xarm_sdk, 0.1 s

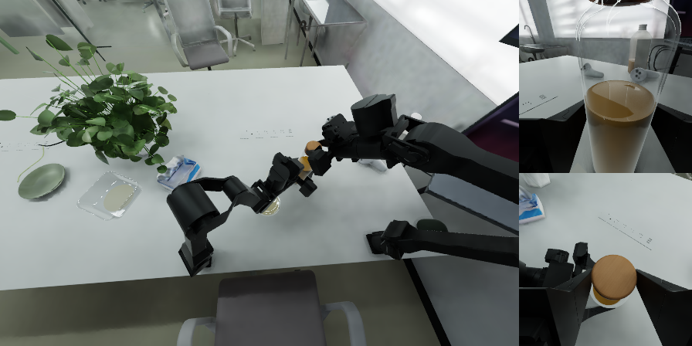R 279 -79 216, 54 44 -71, 64 -77 1, 46. L 284 -80 103, 58 -80 -16, -81 -59 -1, 61. Camera -1 114 603, 46 -3 -88, -7 -100 0
right.set_servo_cartesian([278.8, -78.9, 215.7, 179.2, -44.5, 40.2])
right.set_gripper_position(450)
left.set_servo_cartesian([283.7, -80.1, 102.8, -177.8, -80.9, -56.0])
left.set_gripper_position(602)

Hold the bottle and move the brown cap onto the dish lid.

right.set_servo_cartesian([278.4, -78.9, 220.7, 179.2, -44.5, 40.1])
right.set_gripper_position(5)
left.set_servo_cartesian([283.4, -79.8, 102.8, -177.9, -80.9, -56.0])
left.set_gripper_position(194)
